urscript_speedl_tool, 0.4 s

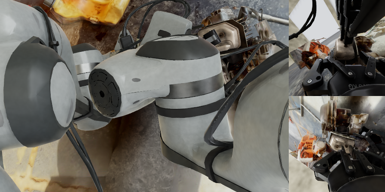R -65 676 354, 33 77 55, -87 48 -14, 20. L -65 722 377, 99 0 15, 13 55 -83, 80. Camera 855, -26 90 34, 96 28 0

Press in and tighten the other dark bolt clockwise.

speedl(in_tool([-0.017, -0.021, -0.126, -0.01, 0.01, 0.00]), a=5) # right
rq_move(196) # right
speedl(in_tool([0.036, -0.024, -0.099, 0.00, 0.01, 0.01]), a=5) # left
rq_move(0) # left
